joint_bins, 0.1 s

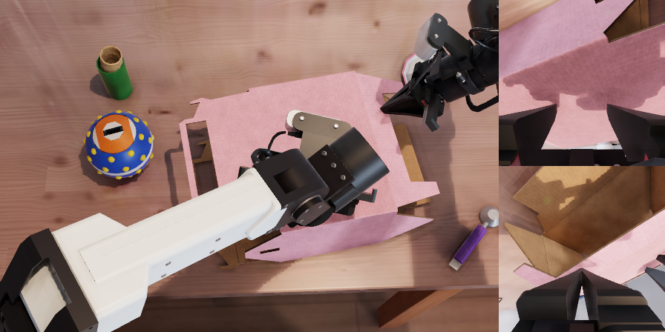R joints -2 121 98 -69 -43 -62, 398 -194 126, -2 70 -72, -86 36 37, 0. L joints -61 113 94 -49 -23 -40, 292 -62 137, 49 -10 -87, 25 97 3, 60. Camera -2 29 885, 39 -2 -92, -4 -100 0

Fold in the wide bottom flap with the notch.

129 128 122 136 127 130 0 128 128 129 129 126 128 175
